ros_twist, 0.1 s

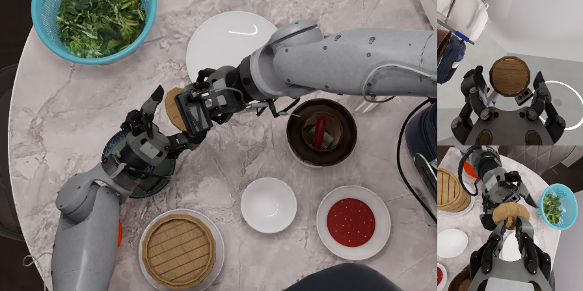R 497 -63 234, 24 70 -68, 96 -8 27, 21. L 502 -54 225, 27 -93 24, 67 36 64, 98. Camera 225 19 1153, 20 -10 -98, -46 -89 0

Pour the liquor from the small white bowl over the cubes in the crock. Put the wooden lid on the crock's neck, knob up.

right_twist: {linear: {x: -0.012, y: 0.008, z: -0.006}, angular: {x: 0.00, y: 0.00, z: 0.00}}
right_gripper: {position: 0.006}
left_twist: {linear: {x: 0.000, y: 0.000, z: 0.000}, angular: {x: 0.00, y: 0.00, z: 0.00}}
left_gripper: {position: 0.100}
